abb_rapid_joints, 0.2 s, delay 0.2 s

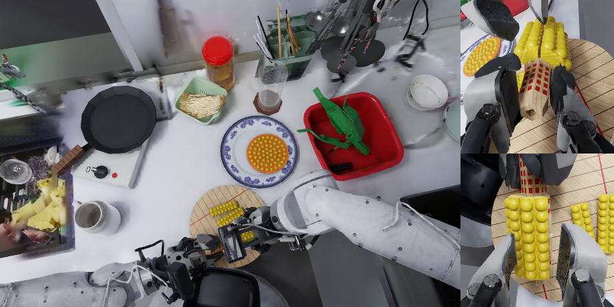R joints 9 -48 -22 -111 -26 -44 29, 271 -20 105, -28 54 -79, 88 47 0, 34. L joints 68 -31 -7 -115 88 26 20, 241 30 85, 51 -86 -5, -76 -43 -49, 22. Camera 218 -6 841, 32 5 -95, 16 -99 0
T_ROB_R: MoveAbsJ [9.3,-47.7,-21.6,-111.3,-25.8,-43.8,29.0], vmax, fine, tool0;
T_ROB_R: g_MoveTo 33.6;
T_ROB_L: MoveAbsJ [68.4,-31.2,-7.3,-115.4,88.4,25.9,19.8], vmax, fine, tool0;
T_ROB_L: g_MoveTo 21.5;

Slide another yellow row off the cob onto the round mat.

T_ROB_R: MoveAbsJ [9.0,-47.9,-21.8,-110.9,-25.6,-44.0,28.8], vmax, fine, tool0;
T_ROB_R: g_MoveTo 0.0;
T_ROB_L: g_MoveTo 0.0;
